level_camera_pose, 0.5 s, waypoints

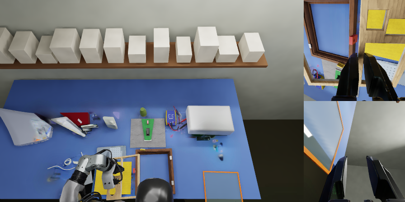R 374 1028 -8, 45 15 88, 9 -99 13, 27. L -153 955 136, 36 93 -7, -93 36 -6, 8. Camera 1095, -1 89 46, 100 1 0
R593757248545515588509401513027 L462739284536593493407536494008

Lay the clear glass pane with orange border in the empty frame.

R593773242551501586501400500027 L462739284536593493407536495000
